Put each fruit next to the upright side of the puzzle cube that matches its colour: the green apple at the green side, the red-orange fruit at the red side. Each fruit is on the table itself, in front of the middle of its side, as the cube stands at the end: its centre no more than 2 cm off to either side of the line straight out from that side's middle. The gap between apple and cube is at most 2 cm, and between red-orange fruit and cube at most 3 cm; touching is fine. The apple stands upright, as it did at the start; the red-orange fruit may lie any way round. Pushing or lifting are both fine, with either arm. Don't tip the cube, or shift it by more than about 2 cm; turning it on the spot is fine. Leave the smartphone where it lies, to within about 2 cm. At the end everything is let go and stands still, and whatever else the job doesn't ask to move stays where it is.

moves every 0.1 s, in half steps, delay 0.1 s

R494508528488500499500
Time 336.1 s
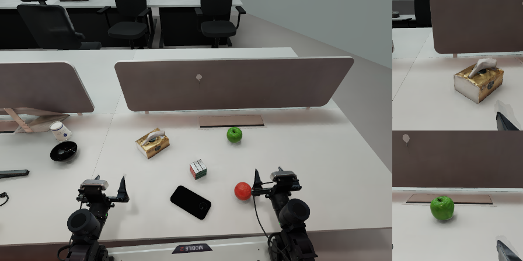C547 R566659346492502600600500508088 L421660339504504600600501496088

R487518557476498497500
R487504557482498497500
R485488559488498497500
R484494567482498497500
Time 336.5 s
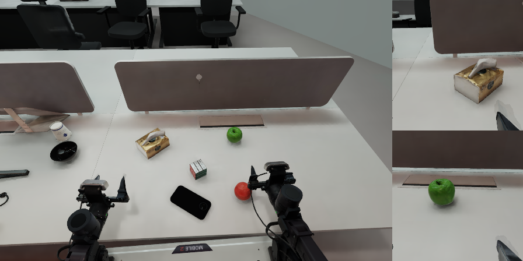C547 R564665354491519598600500509088 L421660339504504600600501496088

R484502565480498497500
R484506565480498497500
R484508569476496497500
R484510563476498497500
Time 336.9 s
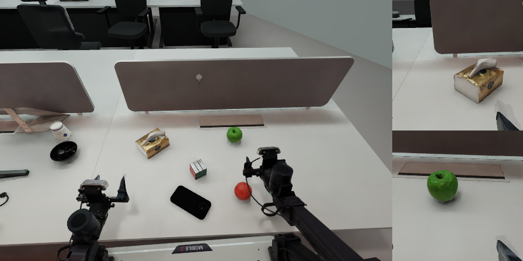C547 R561667367491535593599499510088 L421660339504504600600501496088

R483516561474496497500
R482520565470496496500
R483518559472496496500
R483520559472496496500
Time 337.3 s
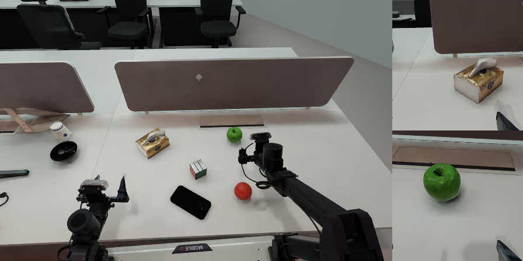C547 R559670379491550586599499511088 L421660339504504600600501496088

R480524563470496496500
R483522557472496498500
R481524555472496498500
R481524553472496496500
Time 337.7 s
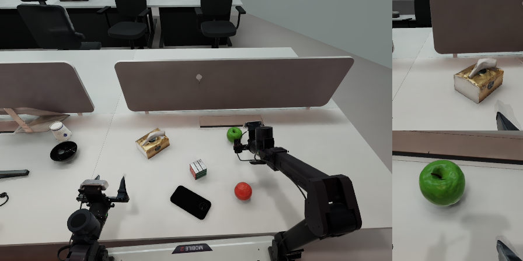C547 R556674392491565576599499513088 L421660339504504600600501496088

R483524549472496496500
R488516529480498499500
R491514522484498499500
R491512522486498499500
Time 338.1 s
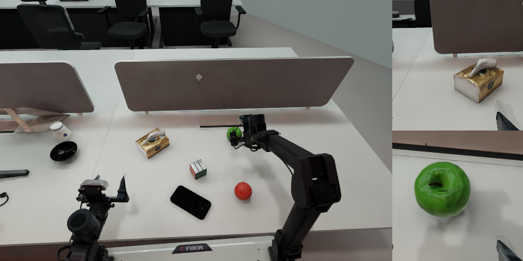C547 R554678400492575565599498514088 L421660339504504600600501496088

R491512522486496499500
R491510516488496499500
R491508512490498499500
R493506510492498500500
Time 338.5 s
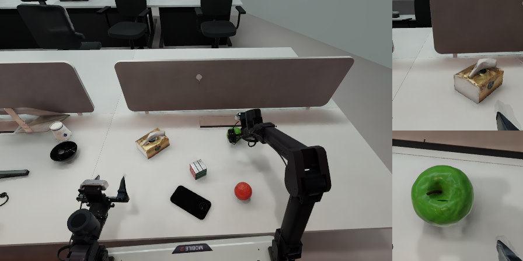C547 R553680405492580559599499515088 L421660339504504600600501496088

R493504510494498500500
R493504512494498502500
R493504512492498502500
R494502506494498500500
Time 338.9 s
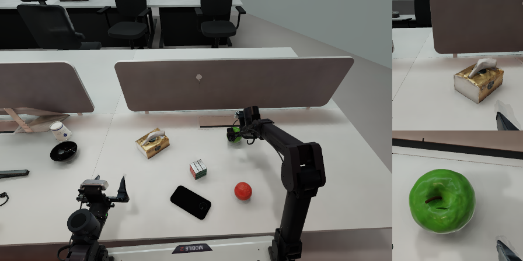C547 R553681407492582556599499515088 L421660339504504600600501496088

R494500500
R496498498
R498496500
R498496498
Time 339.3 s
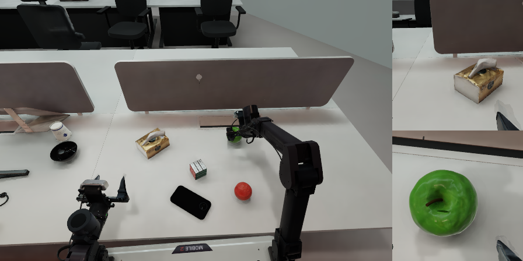C547 R552682408492584554599499515088 L421660339504504600600501496088

R498496500
hold
hold
hold
hold
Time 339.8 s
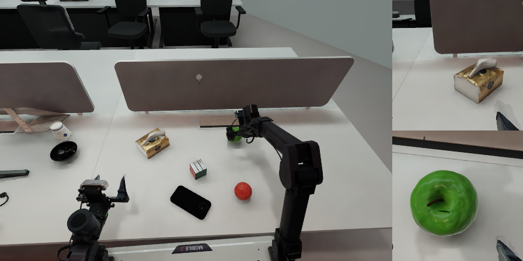C547 R552682408492584554599499515088 L421660339504504600600501496088

R493518516
R484538531
R484556543
R487558545
R494548544
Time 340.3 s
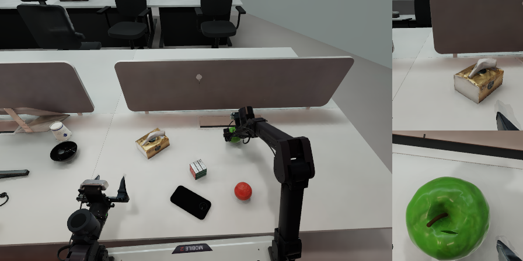C547 R550690413492584553599499517088 L421660339504504600600501496088

R496540538
R497524526
R499512516
R499502510504502502492
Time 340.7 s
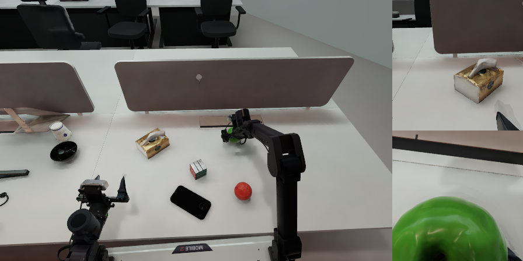C547 R549697418492584553599499517088 L421660339504504600600501496088

R500498508504502502492
R502498504502502502484
R502500502500502502484
R500500502500502502484
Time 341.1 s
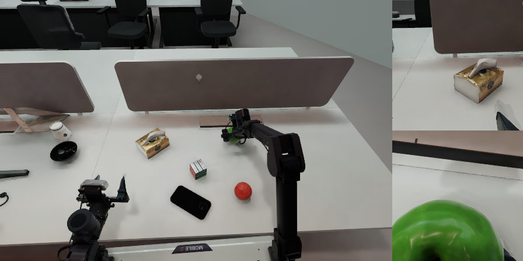C547 R549697419492584554599499516080 L421660339504504600600501496088

R500500502500502502484
R500500502500500502492
R500500500500500500492
R494466492500498500492
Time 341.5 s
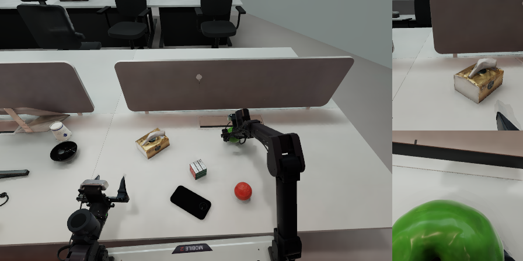C547 R549697419492584554599499516079 L421660339504504600600501496088

R491432485
R480402461502492500490
R465386442504488500490
R460422428500486500490
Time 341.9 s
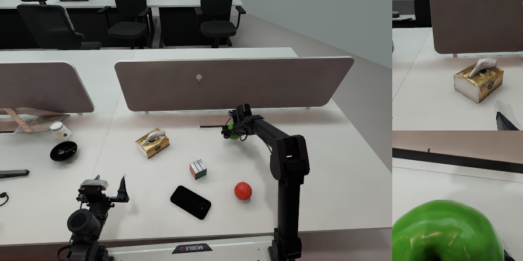C547 R547685415491583555598499518079 L421660339504504600600501496088

R460460426498488500490
R466482426496490498490
R477486449498494498490
R477486451500494500490
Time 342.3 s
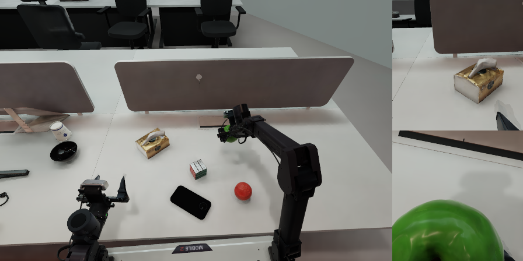C547 R539677402486584553597500526079 L421660339504504600600501496088

R473496440500494500490
R468496432502492498490
R471490454504494500490
R475490454504496500490
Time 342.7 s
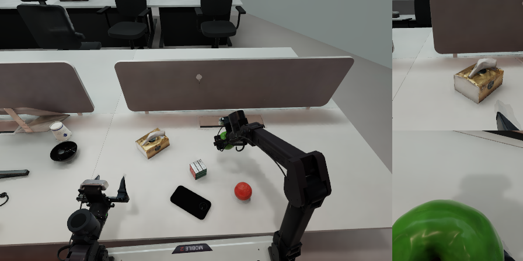C547 R533676391483584551595500531079 L421660339504504600600501496088

R473494446502496500490
R466496432502492500490
R473494452502494500490
R477496455502496500490
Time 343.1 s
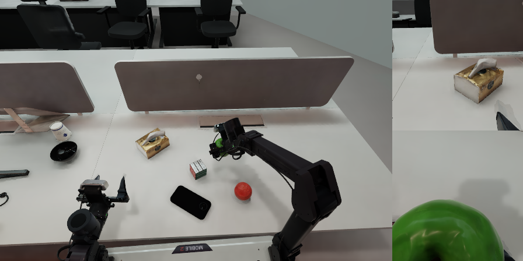C547 R527675380481584551594500535079 L421660339504504600600501496088

R473496444502496498490
R466498432502494498490
R475496450
R481500453502496500490
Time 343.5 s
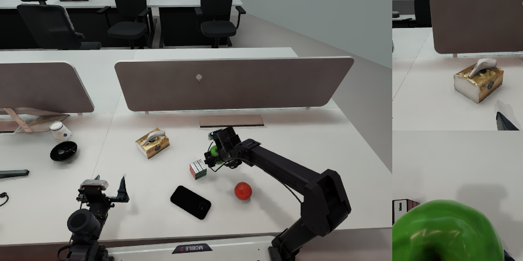C547 R521675370478583551592500540079 L421660339504504600600501496088

R477504445500496498490
R469504438500494500490
R477504451500496500490
R486510463502498498490
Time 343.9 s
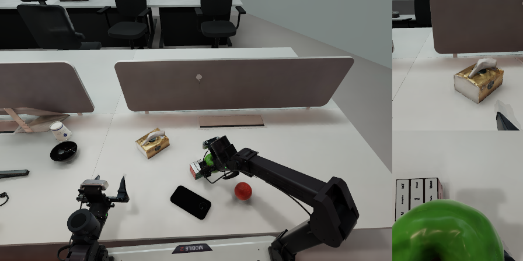C547 R516676360476583550590500544079 L421660339504504600600501496088

R490512471
R491512475502498498490
R493508484
R495506486
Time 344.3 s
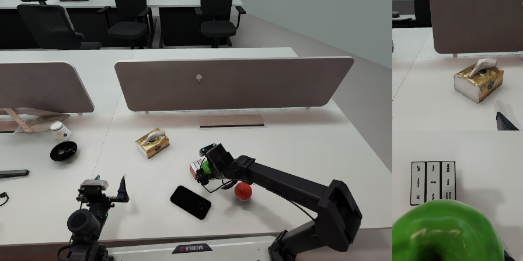C547 R513678354476584549589499546079 L421660339504504600600501496088

R495506488
R495504490502500500490
R496504492
R497504490
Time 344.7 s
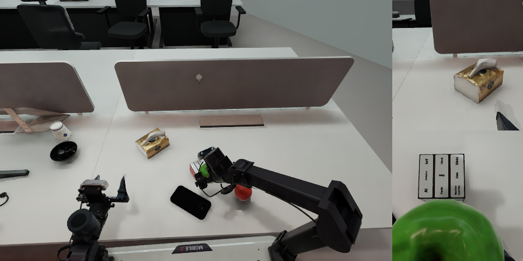C547 R512679351475584549589499546079 L421660339504504600600501496088

R498504492
hold
hold
hold
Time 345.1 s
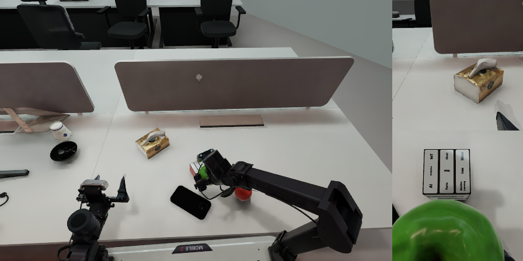C547 R511680350475584549588500547079 L421660339504504600600501496088

hold
hold
hold
hold
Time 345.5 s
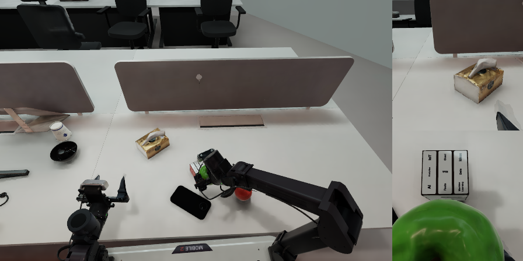C547 R511680350475583549589499546079 L421660339504504600600501496088

R498524500
R496546502
R496538502
R494532504
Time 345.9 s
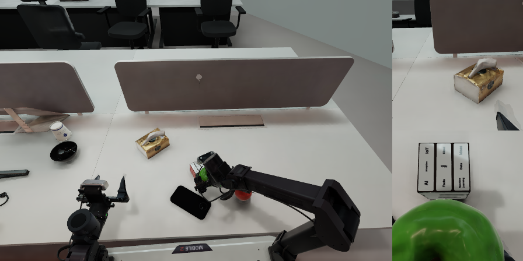C547 R511685350476584549589499546079 L421660339504504600600501496088

R494532504
R496540502
R496528502
R496520504
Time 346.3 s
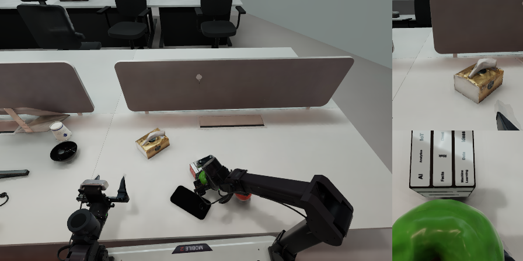C547 R511691350476583550589499546079 L421660339504504600600501496088

R498518504
R500520502
R500520502
R498520504
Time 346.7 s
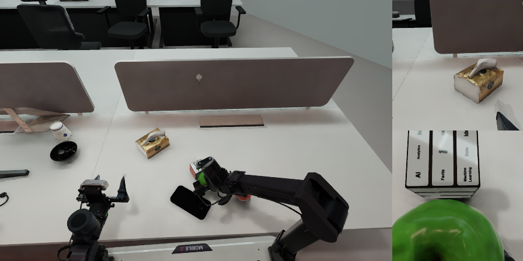C547 R510694350475583550589499546079 L421660339504504600600501496088

R500514502
R500510502
R500512500
R502510500500498500514
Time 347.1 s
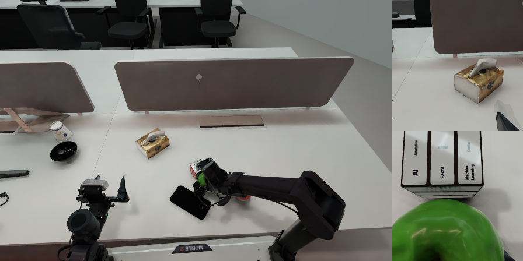C547 R510696351475583550589499546079 L421660339504504600600501496088

R502508500500498500510
R500504500500498500507
hold
R500504498
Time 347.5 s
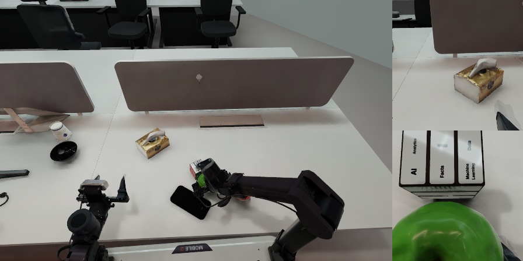C547 R510697351474582551589499546087 L421660339504504600600501496088

hold
hold
hold
hold
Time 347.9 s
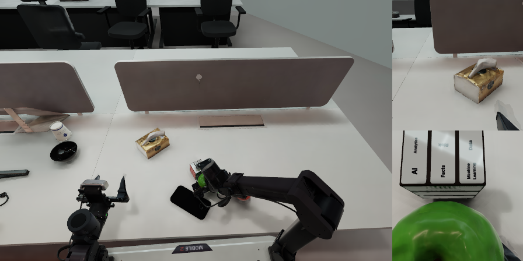C547 R510697351474583550588499547087 L421660339504504600600501496088

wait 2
R511472483
R520446465
R531422452498496496500
R539420446494494494500
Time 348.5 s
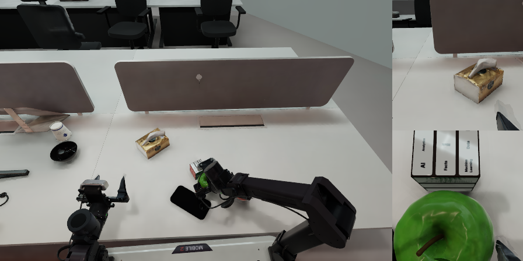C547 R512690347473583550588499548087 L421660339504504600600501496088

R557442455492490492500
R568468464490486491500
R566486472490486491500
R567494476490484493500
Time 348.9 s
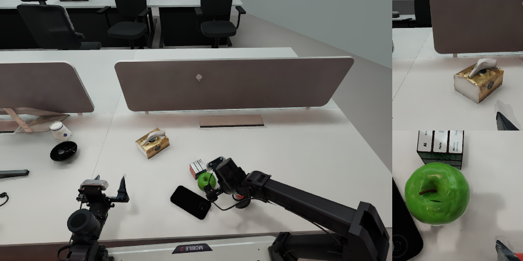C547 R522680340473585545585499553087 L421660339504504600600501496088

R571498478492484494500
R569502480492484494500
R567502480492482494500
R565502480492482494500
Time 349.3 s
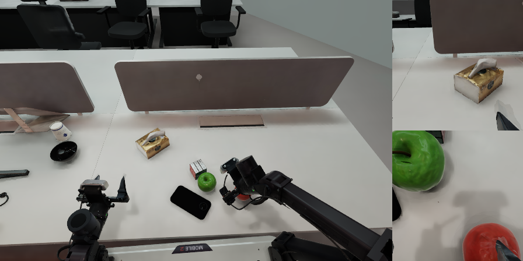C547 R535679337473588540581499559087 L421660339504504600600501496088

R557500479492484496500
R539502482494486498500
R529502486494488498500
R525500487494490498500
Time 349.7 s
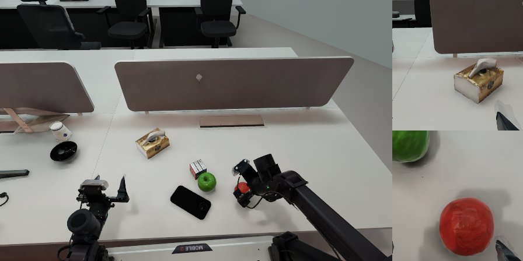C547 R545679335473590535577499564087 L421660339504504600600501496088

R525498489496492498500
R519496491498492500500
R514496493498492500500
R510496495498494502500
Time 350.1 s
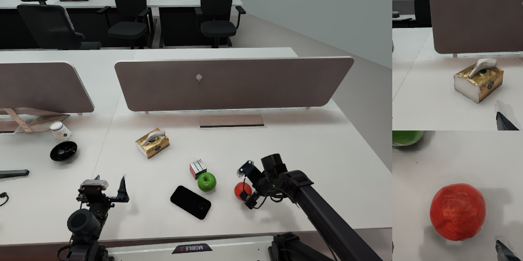C547 R550679333473591532574499567087 L421660339504504600600501496088

R510496495498494502500
R510496495498494502500
R510496495
R504496494
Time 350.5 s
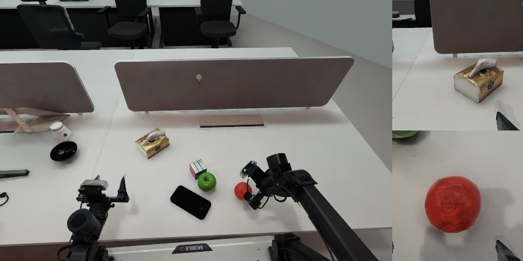C547 R553679333472591530573499569087 L421660339504504600600501496088

R498496496
R494496498
R496496498
R496496498
R494496498
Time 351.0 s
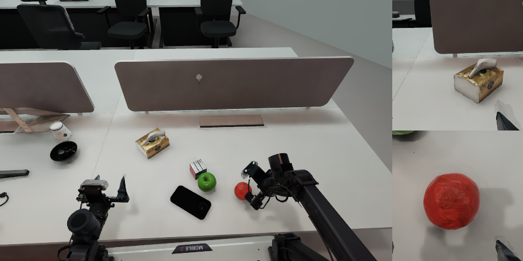C547 R554679333472591530572499569087 L421660339504504600600501496088

R496498498
hold
hold
hold
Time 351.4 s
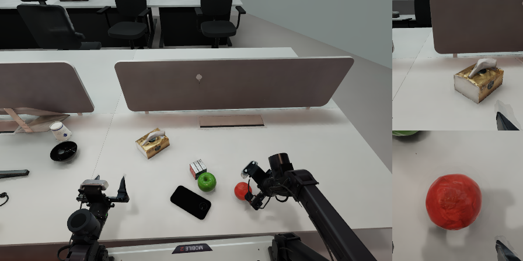C547 R553679332471591530572500569087 L421660339504504600600501496088

hold
R495522514
R491546526
R484564533
R480566535
R482558531
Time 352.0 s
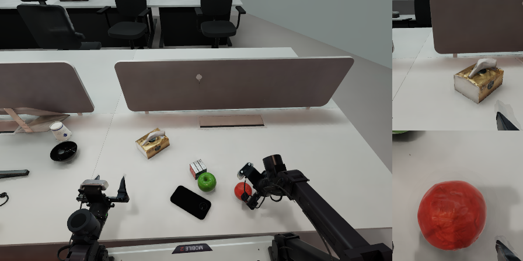C547 R551687336470591528571502570087 L421660339504504600600501496088

R486550527
R493532520
R497520514
R500508508502502498492
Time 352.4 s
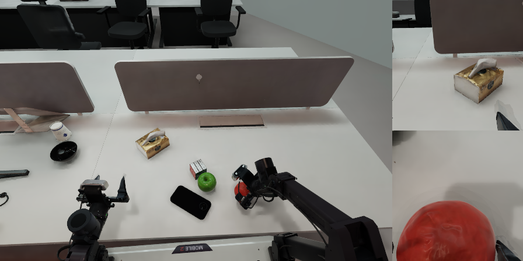C547 R548695339470591529571501570087 L421660339504504600600501496088

R502506504500502496492
R504504502500502496484
R504502502500502498484
R504502502500502498484
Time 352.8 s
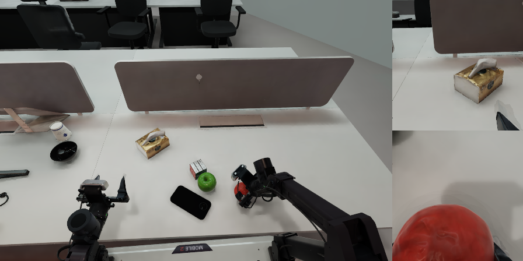C547 R548696339471591529571501570073 L421660339504504600600501496088

R502502502500502498484
R502502502500502498484
R504502502500500498492
R504500502500500498492
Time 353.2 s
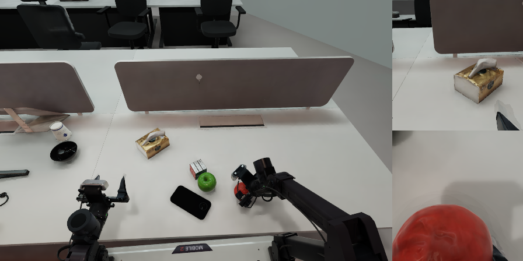C547 R548696340471591529572501570070 L421660339504504600600501496088

R498468502500496500492
R492434504500494500490
R472404504500478500490
R456396501498464500490
